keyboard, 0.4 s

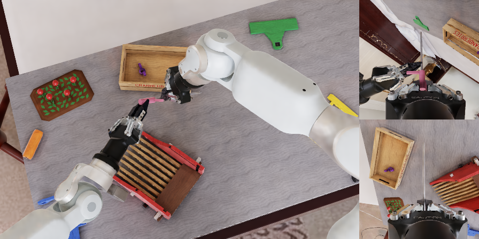R -42 1149 456, -40 91 5, 31 18 -93, 5. L -87 1125 433, 47 8 88, -68 66 31, 14. Camera 1458, 0 95 33, 100 0 0

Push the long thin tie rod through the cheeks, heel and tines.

R> s1 z12 L> f1 x14
